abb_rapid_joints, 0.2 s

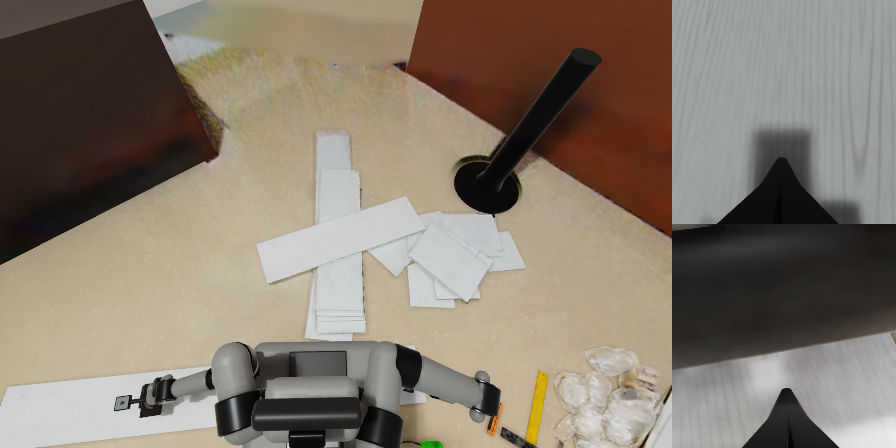R joints 10 82 -56 -82 -1 -52 -11, 85 -272 50, 14 77 -62, 98 -18 0, 0. L joints -2 -1 103 -78 -7 37 -6, 11 635 49, -9 64 -76, 99 13 0, 0. Camera 34 -36 1331, 49 -3 -87, -2 -100 2
T_ROB_R: MoveAbsJ [9.9,81.7,-56.1,-82.4,-1.1,-52.1,-11.2], vmax, fine, tool0;
T_ROB_R: g_MoveTo 0.0;
T_ROB_L: MoveAbsJ [-2.1,-1.1,102.9,-78.5,-6.8,36.9,-5.7], vmax, fine, tool0;
T_ROB_L: g_MoveTo 0.0;

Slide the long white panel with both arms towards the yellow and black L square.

T_ROB_R: MoveAbsJ [10.4,79.7,-55.1,-80.9,-1.8,-52.1,-11.6], vmax, fine, tool0;
T_ROB_L: MoveAbsJ [-1.0,1.9,101.6,-73.9,-5.6,34.3,-6.1], vmax, fine, tool0;
